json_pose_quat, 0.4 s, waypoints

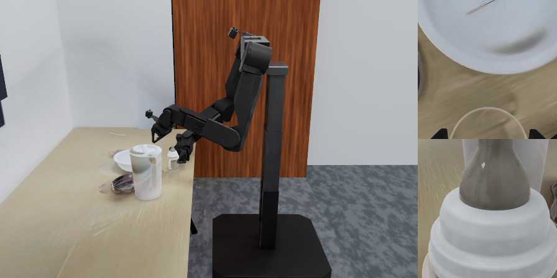R 492 150 62, 27 96 -5, 96 -27 0, 39. L 569 154 176, 46 -22 -86, -39 -92 3, 41. Base. Camera 300 1982 846, 1 -94 -34, -100 -1 0
{"right": {"position": [0.492, 0.150, 0.062], "rotation": [0.418, -0.577, -0.436, -0.550], "gripper": 0.039}, "left": {"position": [0.569, 0.154, 0.176], "rotation": [0.067, 0.945, -0.189, 0.258], "gripper": 0.041}, "base": [0.000, 0.000, 0.000]}

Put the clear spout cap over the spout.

{"right": {"position": [0.491, 0.150, 0.062], "rotation": [0.418, -0.577, -0.437, -0.549], "gripper": 0.028}, "left": {"position": [0.514, 0.150, 0.193], "rotation": [0.120, 0.878, -0.395, 0.240], "gripper": 0.031}}
